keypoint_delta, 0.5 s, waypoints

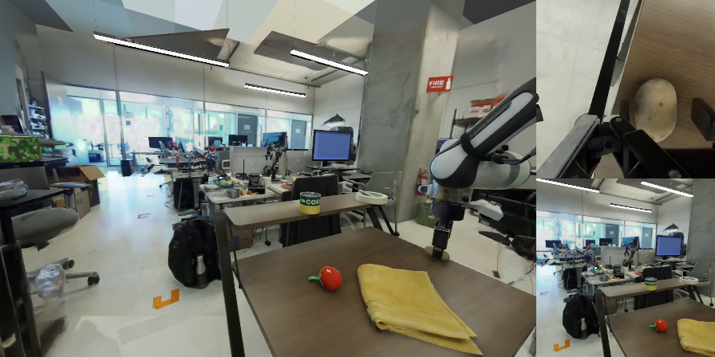R 541 314 536, -2 100 -3, -74 -3 -68, 61. Camera 340, 1 18 98, 100 -3 0

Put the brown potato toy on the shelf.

R500509505474498480534503532
